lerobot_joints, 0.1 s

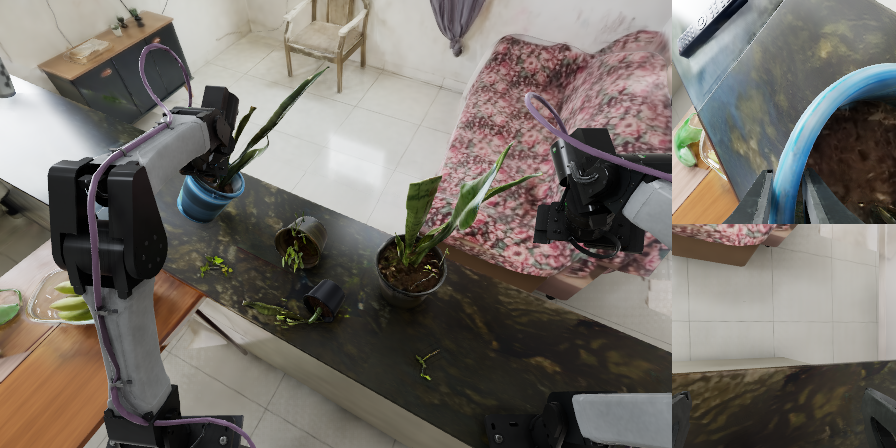R joints 0 81 67 -61 32 17, 288 -398 200, 23 -53 -82, -42 -81 41, 89. L joints -7 123 104 -46 -40 -10, 510 363 161, 39 61 -70, 34 -79 -50, 14. Camera -42 41 692, 59 0 -80, -1 -100 0
{"right_j1.pos": 0.3, "right_j2.pos": 80.9, "right_j3.pos": 67.3, "right_j4.pos": -61.1, "right_j5.pos": 32.0, "right_j6.pos": 17.4, "right_grip.pos": 99, "left_j1.pos": -6.5, "left_j2.pos": 123.3, "left_j3.pos": 104.3, "left_j4.pos": -46.4, "left_j5.pos": -40.1, "left_j6.pos": -10.1, "left_grip.pos": 16}

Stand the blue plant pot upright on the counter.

{"right_j1.pos": 0.3, "right_j2.pos": 80.9, "right_j3.pos": 67.3, "right_j4.pos": -61.1, "right_j5.pos": 32.0, "right_j6.pos": 17.4, "right_grip.pos": 100, "left_j1.pos": -1.4, "left_j2.pos": 115.0, "left_j3.pos": 99.5, "left_j4.pos": -38.0, "left_j5.pos": -27.3, "left_j6.pos": -12.6, "left_grip.pos": 0}
